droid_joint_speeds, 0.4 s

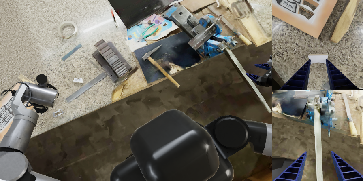R joints 88 -65 -45 -91 14 -51 -11, 101 -596 104, 69 12 -71, 18 -98 0, 61. L joints 84 157 81 -81 84 66 -5, 501 318 43, 25 27 -93, 75 -66 1, 38. Camera 152 17 989, 17 -10 -98, -53 -85 0

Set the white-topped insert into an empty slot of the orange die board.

[0.00, 0.00, 0.00, 0.00, 0.00, 0.00, 0.00, 0.40, 0.20, -0.24, 0.12, 0.55, 0.33, -0.37, 1.67, 1.00]
